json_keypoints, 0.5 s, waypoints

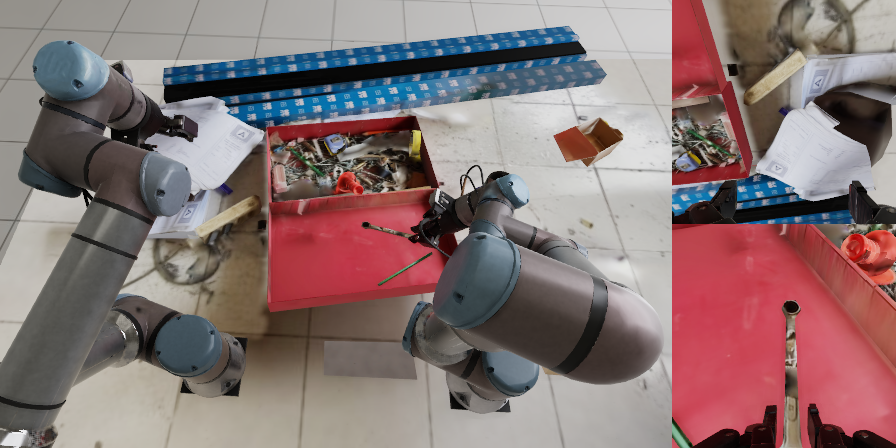R 358 -176 70, 7 54 -84, 97 -24 -7, 27. L 371 388 410, 46 2 -89, -1 100 2, 88. Camera -168 24 1023, 50 2 -87, 5 -100 1
{"right": {"points": [349.5, -240.7, 171.2, 335.3, -170.7, 71.9, 380.9, -182.2, 68.5]}, "left": {"points": [316.0, 385.9, 516.3, 370.8, 441.8, 410.7, 371.7, 334.3, 409.0]}}

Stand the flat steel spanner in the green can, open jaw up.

{"right": {"points": [349.7, -240.2, 164.3, 335.3, -170.4, 65.0, 381.0, -181.9, 61.5]}}
